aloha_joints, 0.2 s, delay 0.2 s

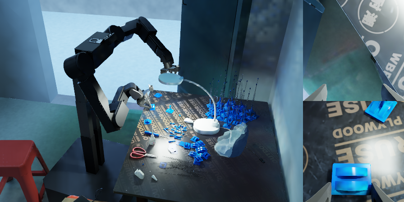R joints -29 3 93 -105 -3 -70 77, 287 104 29, 59 28 -76, 44 -90 1, 43. L joints 44 -79 -72 110 75 7 -52, 338 385 73, 25 -11 -96, -42 -91 0, 59. Camera 880 -1461 1204, -29 77 -56, 94 35 0
[0.773, -1.382, -1.258, 1.918, 1.308, 0.124, -0.903, 0.59, -0.512, 0.057, 1.615, -1.830, -0.057, -1.215, 1.341, 0.43]

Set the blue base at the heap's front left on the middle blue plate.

[0.773, -1.382, -1.258, 1.918, 1.308, 0.124, -0.903, 0.60, -0.481, 0.050, 1.582, -1.808, -0.078, -1.195, 1.300, 0.33]
